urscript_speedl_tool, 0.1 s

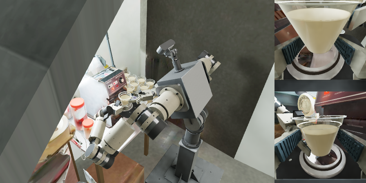R -70 879 1193, -97 4 -24, -24 -1 97, 69. L -91 917 1186, 46 29 84, 87 3 -49, 60. Camera 1117, 0 56 83, 100 0 0

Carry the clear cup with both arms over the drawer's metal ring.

speedl(in_tool([0.000, 0.018, 0.014, 0.00, 0.00, 0.00]), a=5) # right
rq_move(57) # right
speedl(in_tool([0.000, -0.027, 0.003, 0.00, 0.00, 0.00]), a=5) # left
rq_move(84) # left
